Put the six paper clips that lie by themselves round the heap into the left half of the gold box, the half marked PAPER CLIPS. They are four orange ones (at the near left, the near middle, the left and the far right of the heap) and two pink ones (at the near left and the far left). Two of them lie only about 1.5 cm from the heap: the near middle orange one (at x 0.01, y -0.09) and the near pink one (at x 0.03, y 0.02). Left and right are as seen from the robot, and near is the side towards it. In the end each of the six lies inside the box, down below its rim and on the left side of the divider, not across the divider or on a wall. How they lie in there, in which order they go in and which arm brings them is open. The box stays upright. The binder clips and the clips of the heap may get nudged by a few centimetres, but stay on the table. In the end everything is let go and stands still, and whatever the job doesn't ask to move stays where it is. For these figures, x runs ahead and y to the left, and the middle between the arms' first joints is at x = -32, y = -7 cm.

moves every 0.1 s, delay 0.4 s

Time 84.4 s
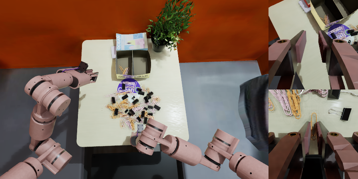C571 R512736274499596527600500503009e573676246 L462688333525583550589499455021e427670257

R499482502
R498475505e494486511
R497473509e493483513
R497472514
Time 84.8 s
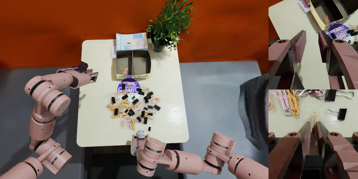C571 R513735274499591541600499503009e574678243 L462688333525583550589499455021e427670257

R498484508
R499496502
hold
hold
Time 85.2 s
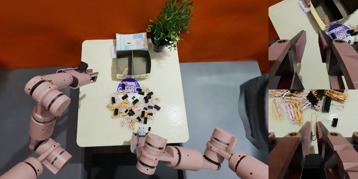C571 R513725277500591541600499503009e572673247 L462688333525583550589499455021e427670257

R498500501499499500500e499499500
R494499504499498501500e498499500
R489497507499497502500e498499499
R484496511499495503500e497499499
R480495515499494505500e497498499
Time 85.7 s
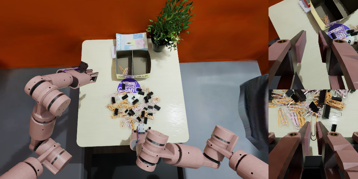C571 R512722278499591541600500503009e571671248 L462688333525583550589499455021e427670257

R478493519499493505500e496498499
R476491524500492506500e494497498
R475490527501492507500e495497499
R476490530502491506500e494496499
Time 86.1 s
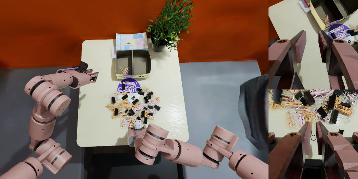C571 R506721282493592539599503510009e570671248 L462688333525583550589499455021e427670257

R477489535503491506500e493496498
R480488538503491507500e493496499
R484489540504491506500e494496499
R488490542506492505500e494496500
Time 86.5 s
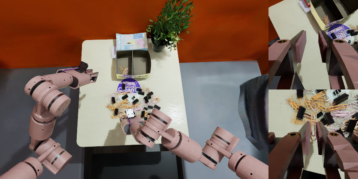C571 R495717293479590538596512523009e568670247 L462688333525583550589499455021e427670257

R492491542507493505500e495497500
R496494542508493504500e496497500
R500496542508494503500e496496500
R504498541508495502500e495496501
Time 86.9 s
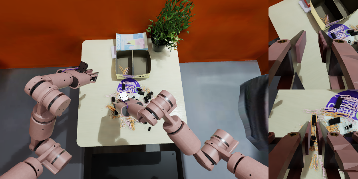C571 R486711310465585540590519539009e565668247 L462688333525583550589499455021e427670257

R507500538508495501500e496496501
R510503535508496500500e497497501
R511505532508497499500e497497501
R512506528507498498500e497497501
